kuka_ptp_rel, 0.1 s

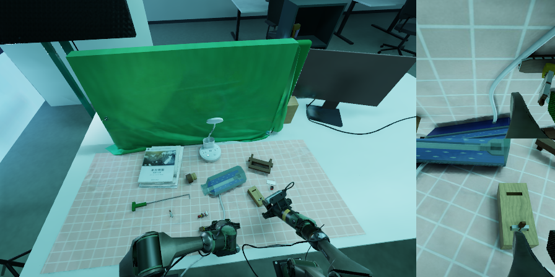R joints -11 69 -14 -79 -25 53, 269 -258 86, 71 26 -66, 38 -93 4, 25. L joints -78 109 -68 37 56 81, 192 -28 63, 45 2 -89, -4 100 0, 28. Camera -42 31 916, 66 -4 -75, -8 -100 -2

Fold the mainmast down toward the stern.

R: GRIP(26.4)
L: PTP_REL {A1 -0.11, A2 1.09, A3 -0.91, A4 0.07, A5 -0.11, A6 -0.23}
